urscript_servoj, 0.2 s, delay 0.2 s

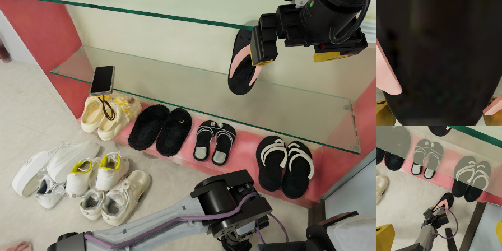R joints 15 78 98 -84 8 14, 273 -179 680, 44 -3 -90, -1 -100 3, 94. L joints -71 182 99 -7 0 -24, 119 -126 13, 0 -1 -100, -74 -68 1, 75. Camera -46 13 887, 65 -1 -76, -5 -100 -3
servoj([0.2682, 1.3609, 1.7063, -1.4746, 0.1460, 0.2424]) # right
rq_move(0) # right
servoj([-1.2450, 3.1834, 1.7365, -0.1143, 0.0000, -0.4194]) # left
rq_move(53) # left

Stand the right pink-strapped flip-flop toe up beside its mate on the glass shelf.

servoj([-1.2375, 3.0859, 1.6603, -0.0764, 0.0053, -0.3964]) # left
rq_move(163) # left
